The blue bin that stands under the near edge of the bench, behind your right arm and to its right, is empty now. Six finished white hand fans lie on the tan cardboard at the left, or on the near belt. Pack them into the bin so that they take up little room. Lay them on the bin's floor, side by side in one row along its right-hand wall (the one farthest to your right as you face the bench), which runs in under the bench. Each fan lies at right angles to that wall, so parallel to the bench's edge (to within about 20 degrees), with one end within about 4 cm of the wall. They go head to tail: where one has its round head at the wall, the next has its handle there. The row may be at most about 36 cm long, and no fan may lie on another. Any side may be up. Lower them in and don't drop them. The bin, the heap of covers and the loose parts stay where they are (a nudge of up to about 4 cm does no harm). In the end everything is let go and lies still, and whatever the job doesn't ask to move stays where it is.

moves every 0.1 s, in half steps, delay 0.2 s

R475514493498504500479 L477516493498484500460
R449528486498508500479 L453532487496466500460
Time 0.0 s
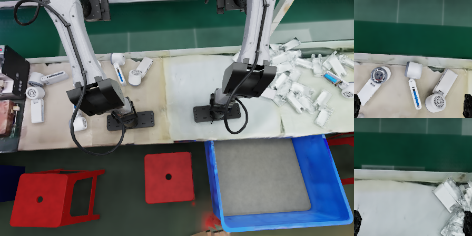C574 R549641392495590544600501509094 L434637381494587549599500511094

R428536482498514500489 L436542483494452497477
R430526480504522498500 L424538481498444500500
R438518483508528499500 L422530481500442502500
R443520486508532499500 L422532481500440502500
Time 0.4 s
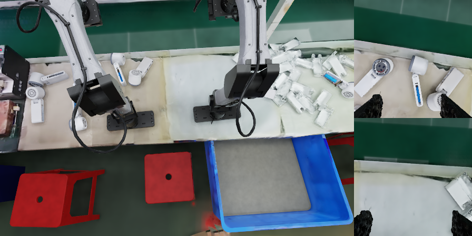C574 R537649389494592538599501512074 L427645379489590541596499528054

R443524488506534499500 L420530481502440502500
R443526488506534501500 L420534481500438502500
R443526488508534501500 L417538483500438502500
R443530490506534501500 L417542483498438500500
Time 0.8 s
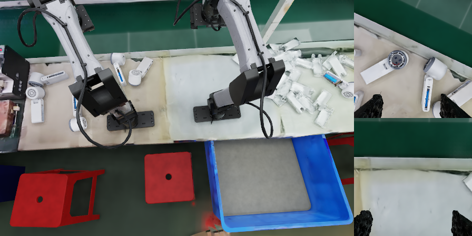C574 R524655385498593537600500505074 L416651376479592534584499554054

R439532491506534501500 L415546482496438498500
R438536493504534498500 L417546483496438498500
R436540493502534498500 L420546481498440498500
R438540493502534498500 L420548479498440498500
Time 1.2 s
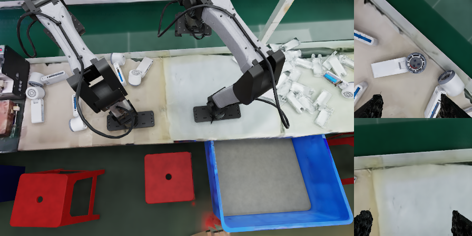C574 R512660381501593536600500497074 L405658373473593524565499576054

R439538491502532498500 L420548479498438498500
R437538491502532498500 L420548479496438498500
R435538491502530498500 L420548477496438498500
R433534490504530500500 L420546475498438498500
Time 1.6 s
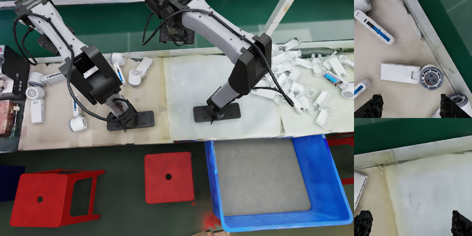C574 R500668378506594533599498488074 L394666370471595514541499591054

R430528492506528503500 L418540477500438500500
R426522494508528505500 L418536479500438500500
R426522496508528503500 L416532480502438500500
R424524494506526503500 L414528480502438502500
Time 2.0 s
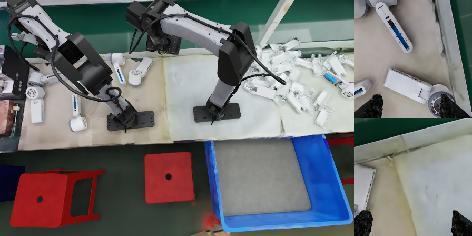C574 R488676374510595530598497479074 L383676366473596503513501599054

R426526492506526501500 L416530478502438502500
R426526492506526501500 L418532479500438500500
R431526490504524500500 L430526480500444500500
R439524491504522500500 L444520482500454500500
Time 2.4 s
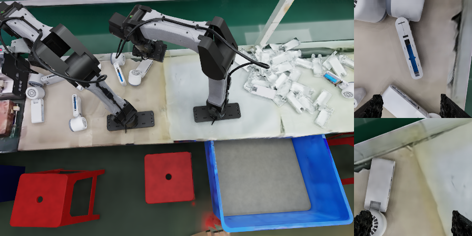C574 R475682371511595529595498470074 L371683364476597496484501599054

R455518493504520500500 L462510482498464502500
R462512494502516500500 L476500485498476502500
R468508494502514500500 L485496488496486502500
R472508495502512498500 L489496489496490502500
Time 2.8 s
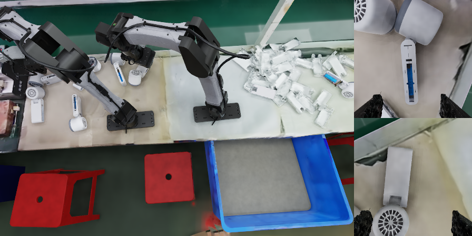C574 R466687370512595528593499463074 L365687363478597493467499594054

R481508492500510496500 L491496489496492502500
R485508492500508496500 L491496489496494502500
R489506493498508496500 L491496487494494501500
R489504491498508496500 L491496489496496502500
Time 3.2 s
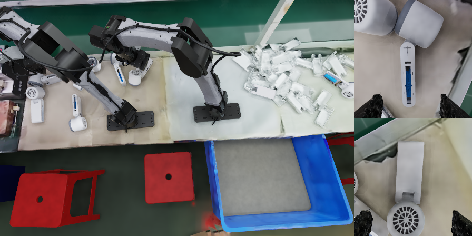C574 R461689369512595529591501459074 L364687363477597493465498594054

R489506491499506494500 L497498490
R493506489499506494500 L503500492
R499504490497504492500 L505502494
R505502491497504492500 L504502496
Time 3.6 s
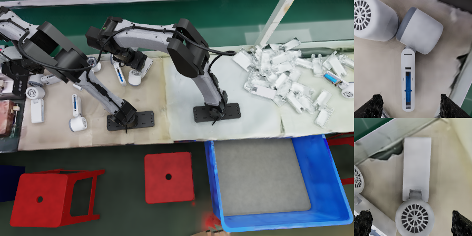C574 R458690369511595529591502458074 L362686362476597492463499593054

R509498493497504492500 L504500498
R513500491497504492500
R513500491497502492500
R513500489497502492500
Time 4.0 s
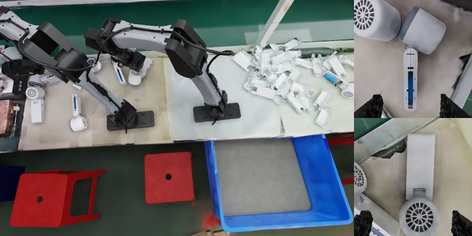C574 R457690369511595529590503457074 L363686362477597491463500593054

R511500491497502492500
R511500493497502494500
R509500495
R506500497
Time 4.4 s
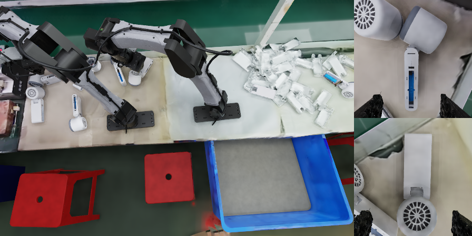C574 R457690369513595528590500456074 L363686362477597491463500593054

hold
hold
hold
hold
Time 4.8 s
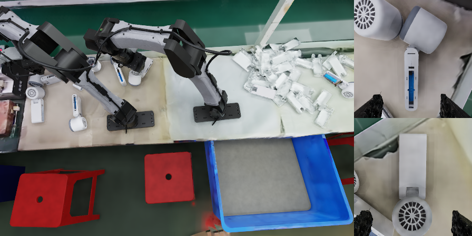C574 R458690368515595527590499456074 L363686362477597491463500593054

R505526513 L500530500
R511552525 L500560498500498500500
R516576534 L500586496
R514580538 L494590497
R503570541504496504500 L486578502
R496560534503494506500 L481564504503498506500
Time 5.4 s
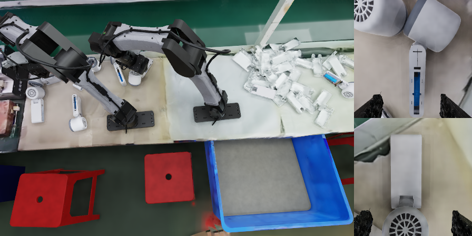C574 R462698370518595526589496454074 L365695361480597489463503593054

R495552528503494506500 L484554502503498506500
R497544526504496504500 L486544502
R499540524 L490538499
R502536520 L492532499
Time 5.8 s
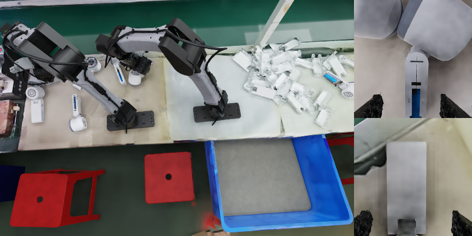C574 R462704373516595527589498455074 L364703361479597490463502593054

R504534519 L494530495
R504532519 L496530496
R506532519 L499532494
R508532517 L499530494
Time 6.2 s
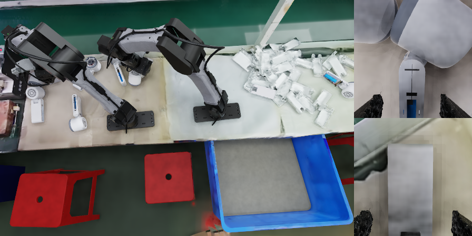C574 R462708374515595527589499455074 L362705361478597491462500593054

R508526515 L499526494
R505520513 L498522496
R505516513 L501520494
R507516511 L503518494
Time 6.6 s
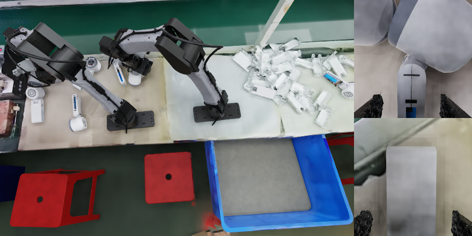C574 R462710375515595527589499455074 L362706361478597491462500593054

R507516511 L503518494
R507516511 L503518494
R505512511 L503514494
R501508508 L498508496
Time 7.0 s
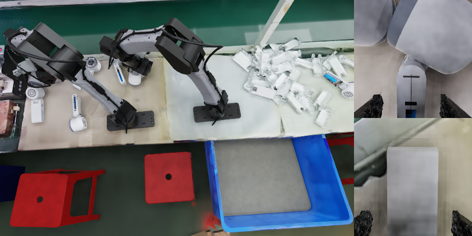C574 R462711375515595527589499455074 L362708361478597490462500593054

R500504504 L498504500
hold
hold
hold
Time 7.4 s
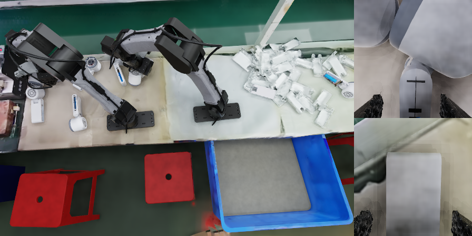C574 R462712376514595528590499456074 L362709361477597490462500592054

hold
R502500500500500500460 L502500500500500498460
R502498500500500500460 L502500500500500498460
R502498500500500500460 L502500500500500500465
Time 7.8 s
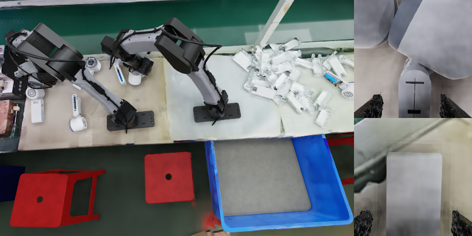C574 R462712376514595528590499456056 L362709361477597490462500592035

R500498500500500500460 L502500498500500498480
R500498500500500500460 L502500498500500498481
R500498500500500500460 L504500498500500498481
hold
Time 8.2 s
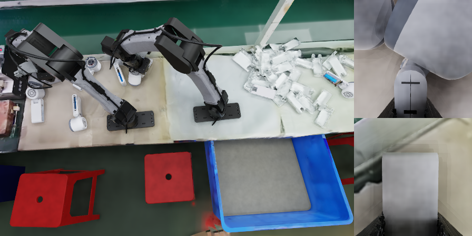C574 R463712376515595528590499456041 L362709361477597491462500592020

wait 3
R500468500 L504470500
R500438500 L504440500500502498490
R520396500 L526402503500518500490
R536358504502504502490 L543368509502536502490
R562362503504506504490 L557372516505550507490
R576376503504508504490 L564390521507558509490
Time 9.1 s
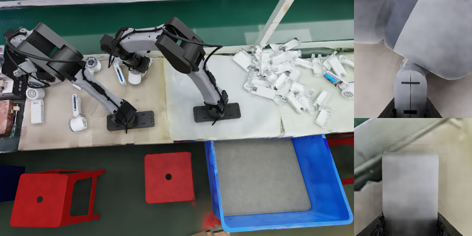C574 R465706376517595526590496456041 L365704359481597488466505594020

R591414498504508502490 L574434526508562505490
R603452493502508498490 L582470521504564500490
R607472494500508496490 L578480523504564500490
R599472499504508500490 L569474528508564505490
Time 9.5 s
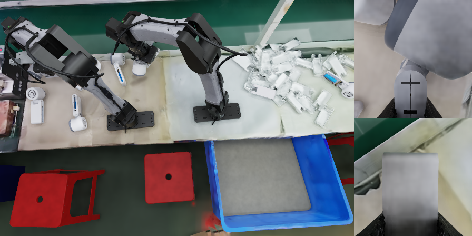C574 R476693377516595526587499451041 L376693360478597495492504600020

R590466504508508505490 L562466535513564508490
R586466506509506507490 L560468537515564510490
R580468509511506507490 L560470539515564510490
R579472511511506507490 L560472541515564510490
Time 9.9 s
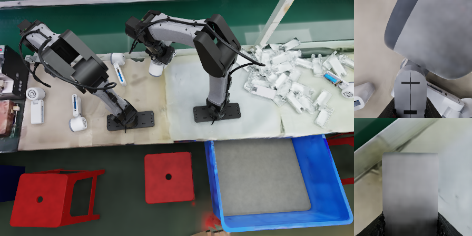C574 R494692376521595523584495445041 L389694359481598499522505597020

R579474513511506505490 L560472541517564510490
R581474513511506505490 L560472541517562508490
R581474513511506505490 L560474539517562508490
R583474513511504505490 L562474541517562506490
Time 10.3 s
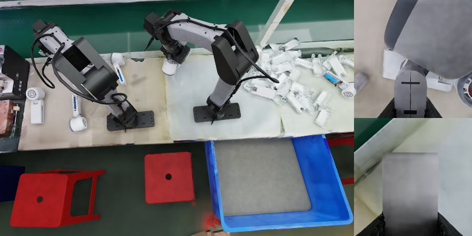C574 R508691377521595522580496440041 L400693360483598504549505587020

R583476513511504505490 L566478538517564506490
R581478511512502503490 L566476538517564506490
R579478511512502503490 L568478536518564504490
R577480513512502503490 L570478536518562504490
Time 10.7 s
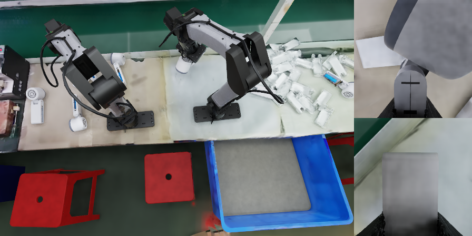C574 R523690377523595522576497435041 L410693362486598510572503569020

R579480513512502503490 L573480532516562502490
R577482511511500505490 L577480531514562502490
R576482508511498505490 L577480529514562500490
R572482506511498505490 L579482527512562499490
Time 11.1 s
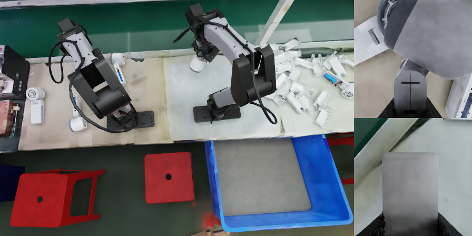C574 R539689378525594521571497430041 L420693365489598516589502545020

R570482504511498505490 L580484523512562497490
R570482502513496506490 L582484521512562497490
R569484498513496506490 L582484521513562495490
R569482498515496506490 L584482522513560495490
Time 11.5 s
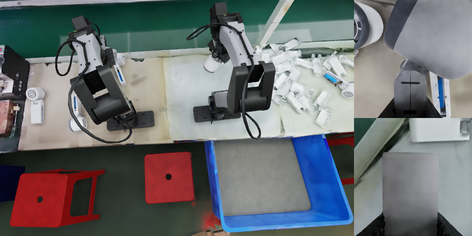C574 R554689375526595519566496425041 L431693367495598519599502516020

R567482495516496504490 L584484520513560495490
R567482493516496504490 L585484518513560495490
R566482489516494502490 L585484518513560493490
R566482487518494500490 L585484518511560493490
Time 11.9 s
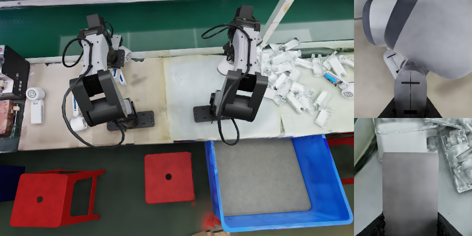C574 R567689370526595517561497421041 L442693368501598519599501487020

R562482483518494498490 L587484518511560491490
R563480481518492498490 L587484518509560491490
R561480477519492496490 L587484518509560491490
R561480475519492494490 L588484522509560491490
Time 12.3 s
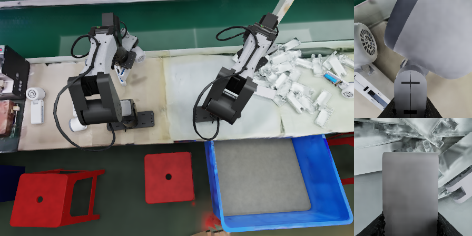C574 R579689362526596515555498417041 L453693369507598518591501458020

R559482472519492492490 L590478524511560489490
R560482470519492492490 L589474530513560489490
R558484466519492490490 L591470534513560487490
R556486464519492490490 L593470535513560487490
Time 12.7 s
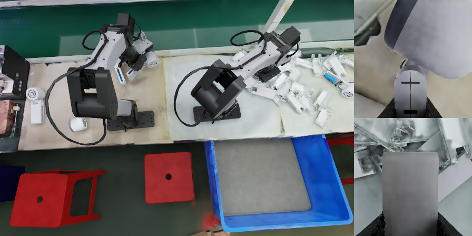C574 R589689352525596514550500414041 L464695369512599512575499434020

R554490464517492490490 L595470533514560485490
R555492462517492490490 L595470531514560485490
R553494458515492488490 L597470531512560485490
R553494454516492486490 L597472529512560485490
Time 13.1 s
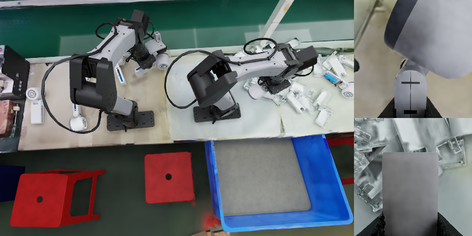C574 R596690341525596515545503411041 L475695370515599507553497415020

R553494454514492483490 L600472527510560483490
R552494451514492483490 L600472525510562483490
R550494453512492483490 L596472523510558483490
R549490459512492481490 L587472518508552483490
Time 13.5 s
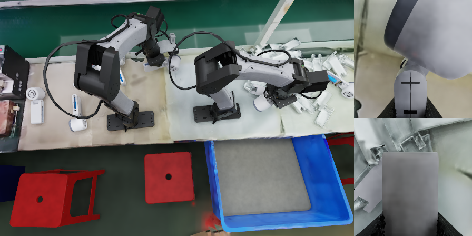C574 R600693328524596516541505409041 L486695373517598502526497404020

R548484471510492481490 L575474512506544485490
R546476489510490479490 L559474511506532485490
R545472493508492479490 L554474506504528486490
R547470491509494477490 L550474504502526486490
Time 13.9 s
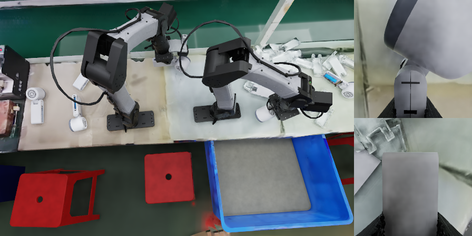C574 R602696320522596518539508408041 L494695375519598499505498400020

R547470489509496477490 L552472504502524486490
R547470489508496479490 L548474501502522486490
R547468493506494479490 L546474499502520486490
R547468493506494479490 L544474499500518486490
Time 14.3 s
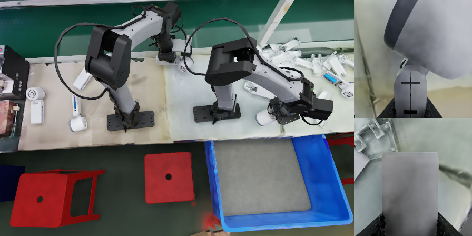C574 R603697317523596518538509408041 L497695376519598498496499400020

R545468493506496479490 L544474499500518486490
R545468493506496479490 L544474499500518486490
R545468497506496479490 L541474497500514486490
R544466503506496479490 L537476496500510486490
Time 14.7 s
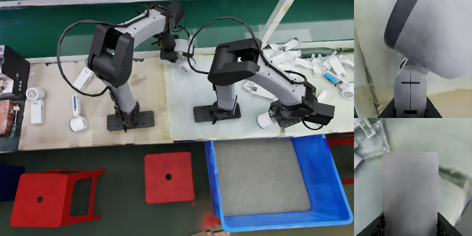C574 R603698314523596519538509408041 L499695377519598496490498401020

R542466507506496479490 L533476496500508486490
R542466507506496479490 L530476497499508488490
R540466506506496479490 L530476497499506488490
R540466506506496479490 L530474497499506488490
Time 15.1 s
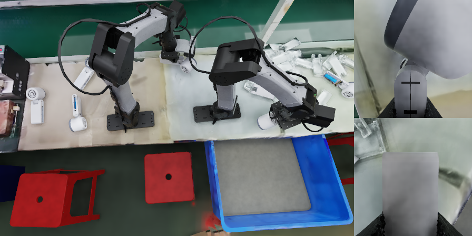C574 R604698314523595519539509408041 L500695376519598496487498401020

R536470506506498483490 L527478497501504488490
R524478505504498486490 L516486498501504492490
R512488503503498492490 L508492497
R504494502 L504492500
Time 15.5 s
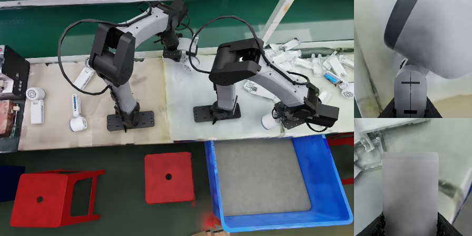C574 R608694314530593521540508409041 L503693376523597495485498401020

L502494502
L500494502
L500494502
L500496502
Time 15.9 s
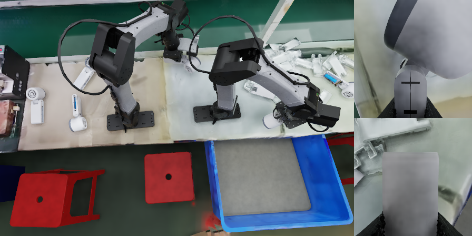C574 R609694315531592523541508409041 L504693376524597494484498401020

L500496502
L500496502
L500496502
L500496502
L500496502
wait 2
R505508472500504500490 L522502504500516500490
R512512443500508500490 L544504507500532500490
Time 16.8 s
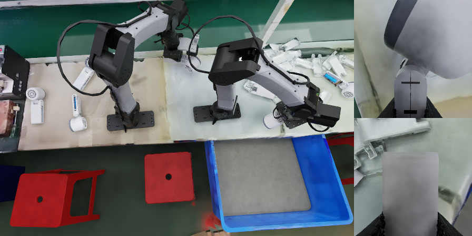C574 R609694315532592523541508409041 L504692376524597495484499401020

R519518422500510500490 L562518507500546500490
R523528420504506502490 L566544501493554505490
R525534424504504502490 L555574494489550507490
R527532424504502500490 L547586495491548507490
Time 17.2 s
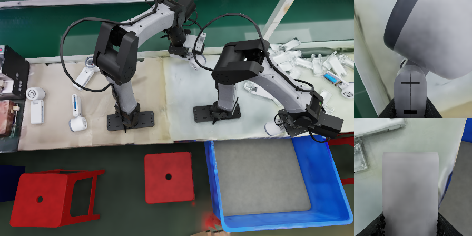C574 R611694303534592519534507406041 L513691378525597495466504406020

R528534427506502499490 L529584495492534503490
R530538427506502499490 L520574500496522502490
R532546431508504499490 L515562506498512498490
R533552435510504501490 L510558503498508498490
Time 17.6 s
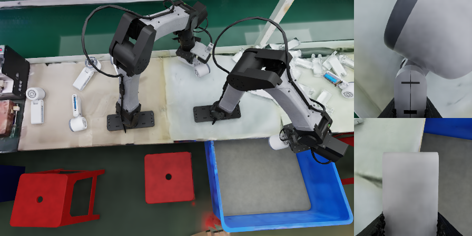C574 R615697289535592518529507405041 L519700377520597487448500415020

R537564444512506499490 L504554496494504501490
R540572452514506500490 L497552490492502503490
R539578458516508500490 L493548487489502505490
R541586474518508500490 L494544485489502505490
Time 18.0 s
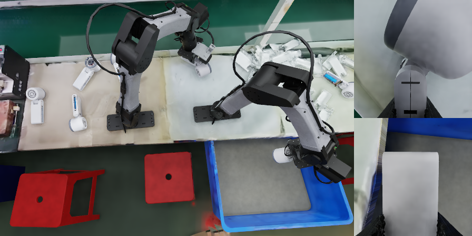C574 R620704278536591519525510404041 L521702380522597490446504416020

R542592485520510500490 L494544485489500505490
R540596498522510500490 L494544485489500505490
R539598510524512501490 L492538485491500505490
R540598523524512501490 L495524489494500503490
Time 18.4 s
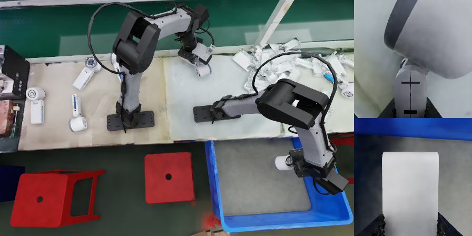C574 R626716273537590523522515404041 L521705379521597488445502416020

R539598531524512501490 L500506498
R542598541526510501490 L502500500
R543598551528510501490
R540598557528510501490
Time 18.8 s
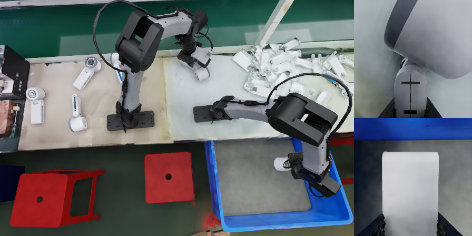C574 R631729273538588528518523404041 L520708378520597485445499416020

R534590570528508501490
R529584582528508503490
R524576587528508503490
R512560572526506505490
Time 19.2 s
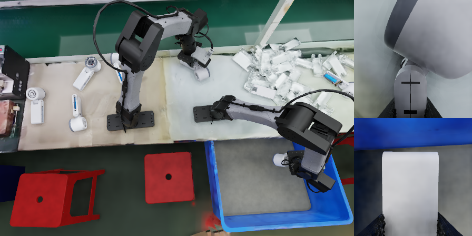C574 R638740280540585534515531406041 L520708378520597485445499416020

R497564560521506506490
R486568549519506508490
R483574546517506508490
R480572550517502510490
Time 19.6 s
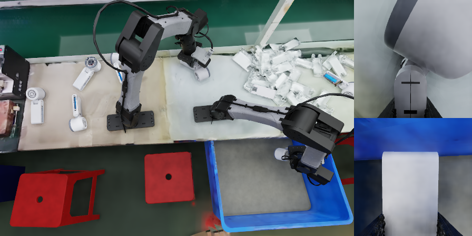C574 R642745285542583537515534407041 L520708378520597485445499416020

R480564552517502510490
R478556550517502510490
R479552546515502510490
R479552544515502510490
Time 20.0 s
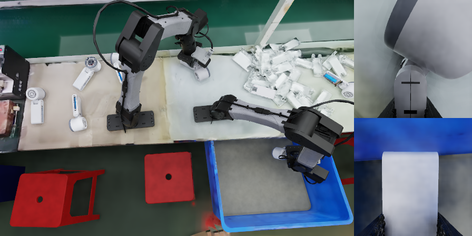C574 R642751287542582538514536408041 L520708378520597485445499416020

R477548544515500510490
R475548541515500510490
R477548540515500510490
R478544538513500510490
